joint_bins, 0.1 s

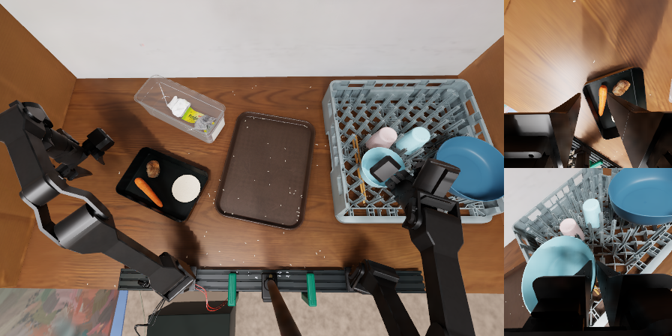R joints -18 56 37 -29 7 26, 263 -357 163, 60 -32 -74, -65 -73 -22, 3. L joints 40 119 111 -82 0 -6, 304 509 158, 0 0 -100, 73 -69 0, 39. Camera 63 38 798, 35 2 -94, 0 -100 -2

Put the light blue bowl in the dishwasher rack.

128 128 127 129 128 128 0 128 128 128 128 128 128 119
